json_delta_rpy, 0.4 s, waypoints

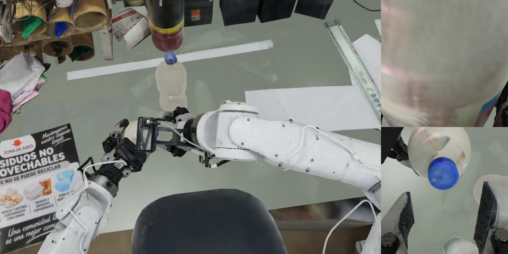R 466 16 250, 39 58 -72, 92 -19 34, 50. L 519 78 125, 79 -59 -14, -57 -64 -52, 87. Camera 60 10 1230, 38 -6 -92, -14 -99 0

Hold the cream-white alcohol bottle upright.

{"right": {"position": {"x": -0.2, "y": 0.5, "z": 0.7}, "rotation": {"roll": -9.4, "pitch": -11.2, "yaw": 15.9}, "grip": 0.43}, "left": {"position": {"x": 8.9, "y": 12.9, "z": 8.8}, "rotation": {"roll": 6.3, "pitch": -3.9, "yaw": 0.2}, "grip": 0.38}}
